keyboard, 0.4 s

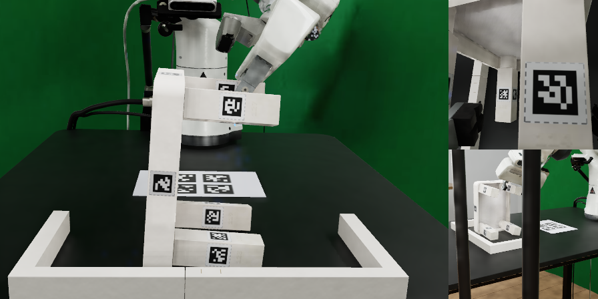R 23 92 655, -51 80 -30, -10 29 95, 67. Camera 276, 1 24 97, 100 -3 0

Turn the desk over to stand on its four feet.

> a17 r2 s1 i1 q5 l15
